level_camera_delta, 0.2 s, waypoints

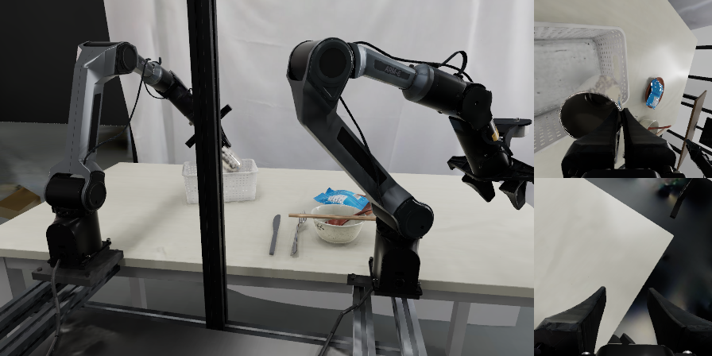R 433 252 652, 55 82 16, 42 -10 -90, 48. L -118 248 1066, 66 75 3, 75 -66 1, 5. Camera 413, 0 31 95, 100 0 0

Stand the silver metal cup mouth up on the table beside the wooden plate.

R500500500500500500501 L525473487503501505495
